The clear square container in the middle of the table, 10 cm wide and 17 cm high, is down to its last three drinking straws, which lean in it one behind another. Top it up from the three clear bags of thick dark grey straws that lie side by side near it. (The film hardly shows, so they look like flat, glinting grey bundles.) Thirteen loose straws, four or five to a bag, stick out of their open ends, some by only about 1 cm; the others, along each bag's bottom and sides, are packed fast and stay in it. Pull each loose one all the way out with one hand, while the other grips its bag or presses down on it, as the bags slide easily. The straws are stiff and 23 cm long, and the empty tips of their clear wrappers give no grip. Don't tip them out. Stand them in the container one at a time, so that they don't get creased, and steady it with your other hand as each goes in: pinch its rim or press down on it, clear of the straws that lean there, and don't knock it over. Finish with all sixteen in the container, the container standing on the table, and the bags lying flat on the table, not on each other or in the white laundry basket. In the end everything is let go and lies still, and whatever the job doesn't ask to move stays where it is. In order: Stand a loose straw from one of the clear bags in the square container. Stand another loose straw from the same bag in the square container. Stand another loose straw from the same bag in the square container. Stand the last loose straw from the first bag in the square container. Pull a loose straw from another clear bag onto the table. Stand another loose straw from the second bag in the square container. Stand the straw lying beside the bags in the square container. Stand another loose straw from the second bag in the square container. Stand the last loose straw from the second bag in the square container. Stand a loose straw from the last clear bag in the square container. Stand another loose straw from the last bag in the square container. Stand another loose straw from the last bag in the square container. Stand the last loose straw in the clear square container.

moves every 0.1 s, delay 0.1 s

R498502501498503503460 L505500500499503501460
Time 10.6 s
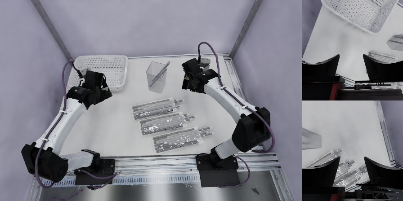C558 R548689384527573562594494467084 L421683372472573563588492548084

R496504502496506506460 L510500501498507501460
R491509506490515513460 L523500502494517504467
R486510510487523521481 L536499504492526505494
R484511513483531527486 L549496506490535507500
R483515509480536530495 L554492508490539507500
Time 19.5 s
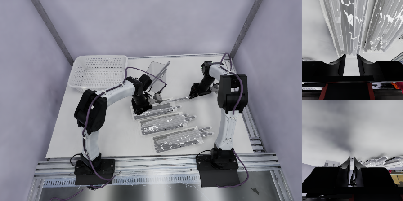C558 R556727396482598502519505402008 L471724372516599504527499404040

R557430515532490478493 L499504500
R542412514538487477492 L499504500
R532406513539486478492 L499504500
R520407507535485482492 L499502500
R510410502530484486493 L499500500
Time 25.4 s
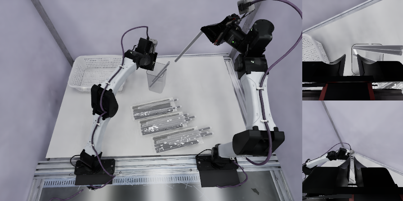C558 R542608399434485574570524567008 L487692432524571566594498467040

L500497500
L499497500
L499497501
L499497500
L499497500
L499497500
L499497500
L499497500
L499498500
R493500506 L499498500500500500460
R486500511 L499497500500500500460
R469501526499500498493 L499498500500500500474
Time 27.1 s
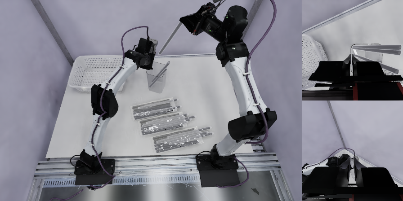C558 R517607413429486569566519572008 L487692432525571566594498467002

R480581530493507490492 L499503500
R485585523496506491493 L499502500
R485583519498504491493 L499503500
R483578515500502492493 L499503500
R481571512502501493493 L499503500
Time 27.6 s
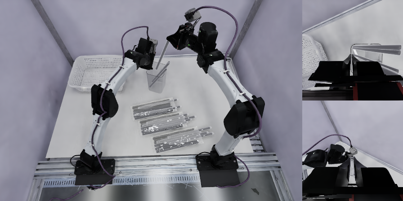C558 R509639419430503572571519568008 L487692432525571566594498467002

R481572514503501493493 L499503500
R481578515501501493493 L499503500
R481582516500501492493 L500502500
R486568513500502493493 L500503500
R490552510501502495493 L500503500
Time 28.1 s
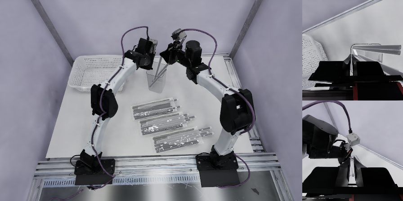C558 R501665421430510571571514569008 L487692431525571566594498467002

R496529507502502497493 L500503501
R499516505503502499493 L500502500
R501513504 L500502500
R501516503 L500503500
R500519502 L500502500
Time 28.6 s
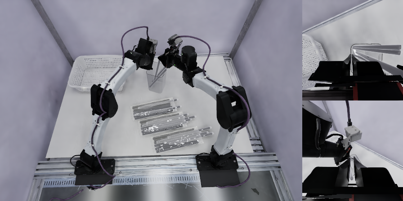C558 R500668423431508572572510569008 L487692431525571566594498467002

R500520502498501498493 L500502500
R500519501497500498493 L500502500
R500514501 L500502501
R500507500 L500502500
hold
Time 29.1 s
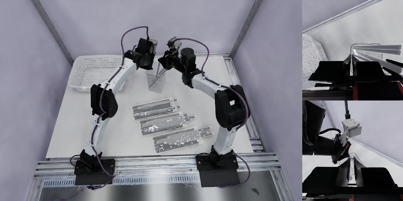C558 R500673423431511572573510568008 L487692431525571566594498466002

hold
L500502501
L500502500
R500499500500500500514
R500499500500501500514
R501499500500501500513
hold
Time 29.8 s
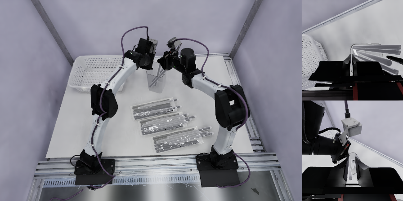C558 R500673423431511572573510568021 L487692431525571566594498466002

hold
hold
hold
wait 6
R503491496500500500506 L500501500500500500538
R506483493500500500505 L500502500500500500538
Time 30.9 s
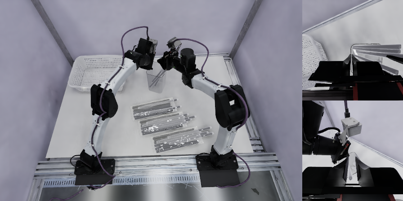C558 R500673423432511572573510568023 L487692431525571566594498466008

R515461482 L500501500500500500532
R524439473499501501500
R529442463488510505500
R533455460477518508500
R532483462466526511500 L500493500502500500500
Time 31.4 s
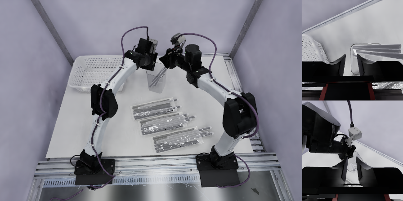C558 R506657413435513575576515564026 L487692431525571566594498466040

R529510465457530511500 L500485501503500499500
R526532467452532512500 L499463499508500497500
R524540468451533512500 L499440497513501495500
R525546470452534513500 L492437471508510501500
R525546472454535513500 L486435445502518506500
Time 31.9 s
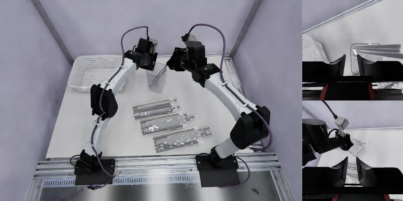C558 R514663401458545579587546520026 L487690431525570567594499465040

R522551475454535513500 L480445421495526511500
R520557477454535512500 L479461407488530515500
R518562478453536512500 L479489400482533519500
R518562477453536512500 L479510399478535522500
R520558478454537512500 L478535405477536524500
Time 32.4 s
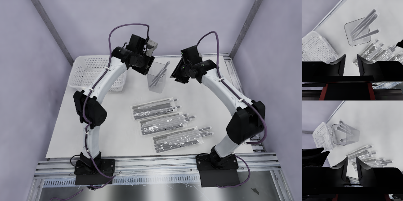C558 R519685392479581555575550456026 L480680400531584545575508435040

R520554478455537512500 L478547412477537523500
R518558475456536513500 L481558430481535520500
R515562472455535513500 L486562446485533516500
R515569469457534513500 L491562462489530511500
R515578465456532512500 L497558475492527508500
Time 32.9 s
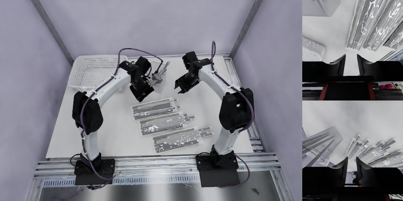C558 R525705388483596523546529416026 L473706377517598511546502411040

R511566469464526510500 L503541487496521503500
R506547478473520508500 L506531493497516501500
R501522489485513506500 L506518494498511500500
R499507494491509505500 L505508494498507499500
R501503494493506503500 L504502494498505499500
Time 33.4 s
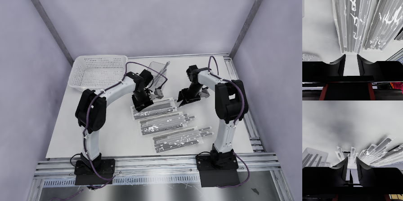C558 R528722381478598500527506404026 L473718375515599506530501405040

R502503492493505502500 L503501493498503499500
R503504491492505501500 L502501491497503500500
R504504491492505501500 L502501491497502500500
R504503491493504501500 L501500491497502500500
R503503491494502500500 L500500492
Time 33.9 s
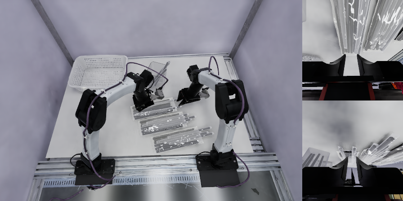C558 R528722381476597499523505403026 L474718374516599506528501404040

R501503492495501500500 L498500494
R500502495497500500500 L497499496
R500501497 L498499497
L498499498
hold
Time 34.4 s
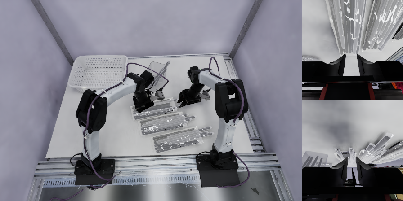C558 R528723380476597495522501402026 L474719373516599503527499404040

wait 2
L500498501
L500498501
L500498501
L500498501
L501498501
L500498501
R500503503 L501498502
R499507505502500500500 L501498502
R499512505 L502502504502500499500
R499516506 L503506505
R499519506 L503511505
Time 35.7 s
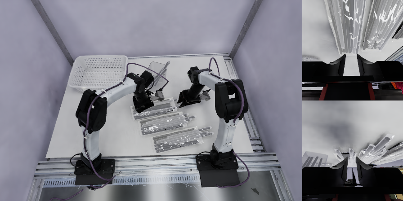C558 R528725379476597496522501402026 L474719373515599503527498404040

R499520506 L503515505
R500519504 L502518503
R500518503500500500500 L501518503500500500500
R500512503 L501514503
R500509504 L502511505
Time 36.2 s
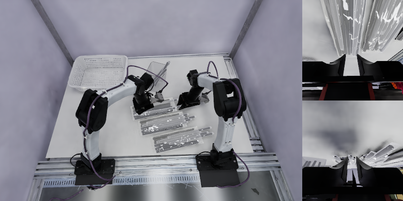C558 R528731379476597494522500402026 L473722372516599503527499404040

R500505504 L502510504
R500504504 L502510504
R500504504 L501510503
R500504503 L501510503
R500504503 L501509503
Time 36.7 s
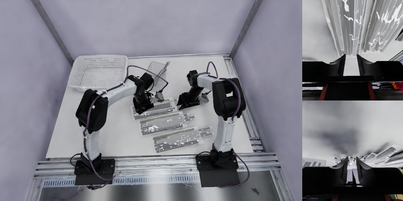C558 R528731380476597495522500402026 L474723373516599503527499404040

R500502503 L500507502
L500504501
L500504501
L500504501
L500504501
L500504501
L500503501
L500503501
L500503501
L500503500
L500503500
L500503500
L500503500
L500503500
L500503500
R500499501501500500474 L500503500
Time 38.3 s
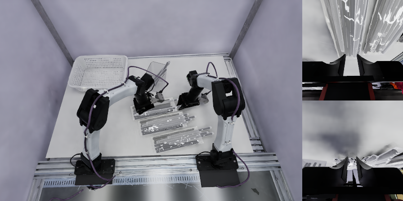C558 R528732380476597495522500402026 L474724373516599503527499404040

R500499501501500500474 L500503501
R500499500500500500484 L500503500
R500499500500499499493 L500503500
R500499500500499500493 L500503500
R500499499500499499493 L500503500
